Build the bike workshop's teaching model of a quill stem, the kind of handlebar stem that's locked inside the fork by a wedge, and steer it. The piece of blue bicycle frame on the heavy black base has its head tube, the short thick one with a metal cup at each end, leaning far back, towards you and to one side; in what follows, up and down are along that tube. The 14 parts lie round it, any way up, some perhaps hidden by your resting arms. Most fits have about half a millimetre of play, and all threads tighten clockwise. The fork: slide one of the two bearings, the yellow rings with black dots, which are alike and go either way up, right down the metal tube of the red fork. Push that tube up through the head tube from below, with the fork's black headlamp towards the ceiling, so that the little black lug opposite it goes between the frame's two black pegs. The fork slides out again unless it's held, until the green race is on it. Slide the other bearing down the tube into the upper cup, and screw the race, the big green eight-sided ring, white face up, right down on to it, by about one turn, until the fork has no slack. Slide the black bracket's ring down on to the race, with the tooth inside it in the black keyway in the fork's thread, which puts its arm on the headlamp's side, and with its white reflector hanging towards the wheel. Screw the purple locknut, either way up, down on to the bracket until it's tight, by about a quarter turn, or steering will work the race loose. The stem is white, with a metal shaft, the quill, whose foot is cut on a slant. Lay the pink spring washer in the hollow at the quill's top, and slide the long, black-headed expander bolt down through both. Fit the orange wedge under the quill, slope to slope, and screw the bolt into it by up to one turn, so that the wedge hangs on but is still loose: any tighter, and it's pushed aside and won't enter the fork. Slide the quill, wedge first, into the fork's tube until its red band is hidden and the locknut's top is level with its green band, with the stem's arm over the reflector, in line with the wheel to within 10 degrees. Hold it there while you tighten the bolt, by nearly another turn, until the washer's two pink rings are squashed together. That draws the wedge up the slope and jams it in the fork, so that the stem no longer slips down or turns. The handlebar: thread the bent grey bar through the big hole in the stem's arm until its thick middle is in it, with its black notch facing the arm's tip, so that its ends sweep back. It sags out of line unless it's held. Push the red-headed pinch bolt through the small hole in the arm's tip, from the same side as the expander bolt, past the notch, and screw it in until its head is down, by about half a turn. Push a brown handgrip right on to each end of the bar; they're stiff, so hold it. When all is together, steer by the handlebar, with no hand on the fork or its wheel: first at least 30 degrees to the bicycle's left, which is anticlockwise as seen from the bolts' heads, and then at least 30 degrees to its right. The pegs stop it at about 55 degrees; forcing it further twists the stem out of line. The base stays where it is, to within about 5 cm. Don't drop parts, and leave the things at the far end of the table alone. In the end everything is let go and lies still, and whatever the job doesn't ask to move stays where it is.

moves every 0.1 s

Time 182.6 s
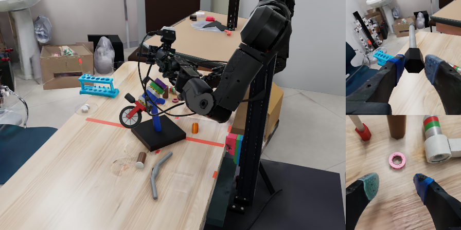C533 R506681571436562545557499582041e587627537 L481622539466513593591529529024e525619444

hold
R495505504500499500500
R491510507
R491511508500498499500
R496507505
R497506504
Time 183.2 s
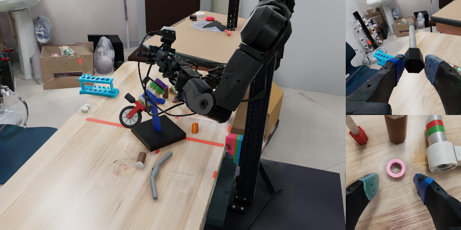C533 R503684574435562544555499583041e582627539 L481622539466513593591529529024e525619444

R495506503
R495506503
R495505503
R496506503
R495505502
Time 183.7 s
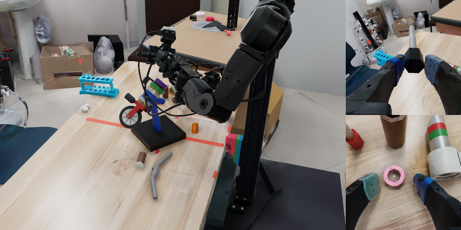C533 R501687576435562544555498584041e578627540 L481622539466513593591529529024e525619444

R496505501
R497503500499500501460e497499506
R499501500499500500460e500499505
R501500500500499499473
R501500500500500500476
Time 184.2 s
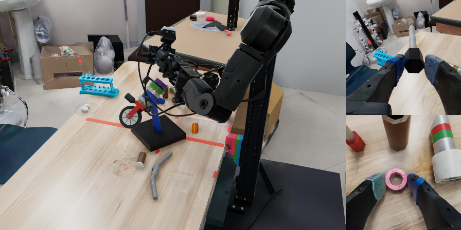C533 R499688576435562543555500584026e577627542 L481622539466513593591529529024e525618444

R501501500500500500476
R501501500500500500476
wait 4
R500485498498500500490 L502500486502503502490
R499469496497499501490 L505499472505506504490
R494453488491497506490 L505502452507508506490
R493448480485496509490 L507501442510510508490
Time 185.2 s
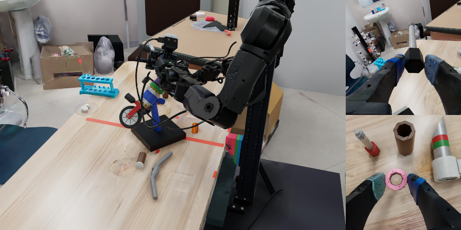C533 R499677573432565535553510584025e583626543 L484620527476500597591534523024e528615434

R492447475481496511490 L507502435510510509490
R492449473479495511490 L507504434509510508490
R492451472479494511490 L507504434509510508490
R493451474479495511490 L507503434510510509490
R493450472478495512490 L504504446507508506490
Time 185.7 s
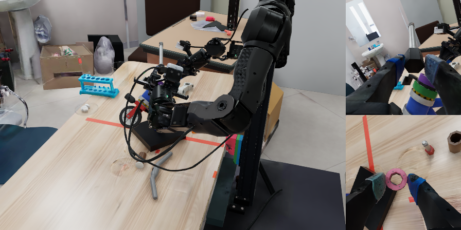C533 R496653559420560504541550576025e589625542 L488619496498477597588545513024e532607420

R492448472478495512490 L501504460504505504490
R492447469476494512490 L500503480502503502490
R492445469475494512490 L497502493
R491443469475494512490 L498499499
R491443469475495513490
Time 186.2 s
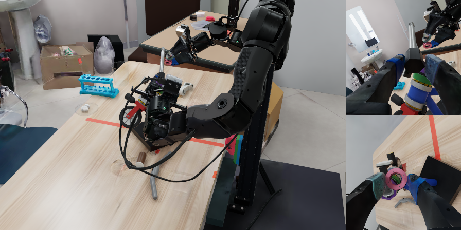C533 R493631545412541474523582552025e587626540 L489620489502474597588547511024e532605419

R492444469475495513490
R493446469475494512490
R495464475484496508490
R497481481492498505490
R498493486496499502490
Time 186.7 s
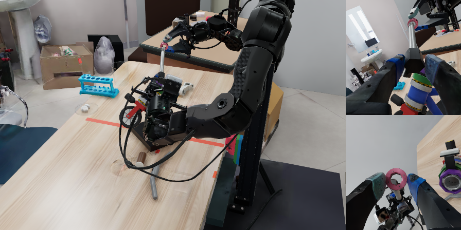C533 R490611530411514458505597522025e581628532 L489620489502474597588547511024e532605419

R499495490497500501490
R500498495
R500499497
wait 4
R501499502
R501500504
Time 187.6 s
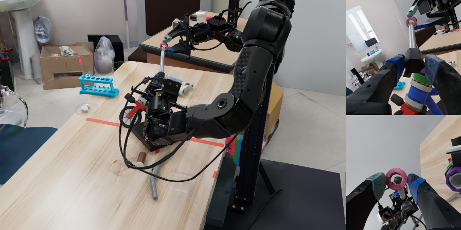C533 R490611529410513458505598520025e581628530 L489620489502474597588547511024e532605418

R501501501
R500502499
R500502497
R500501496
R498500497
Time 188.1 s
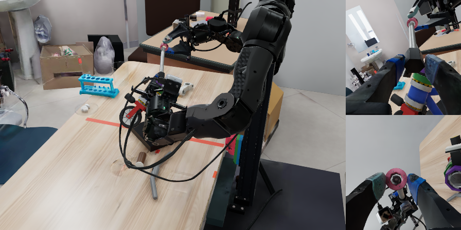C533 R490611528410513458505598520025e581627530 L489620489502474597588547511024e532605418

R497499498e498500506
R496499499e498500507
R496500499
R496500499500498500490
R497500499
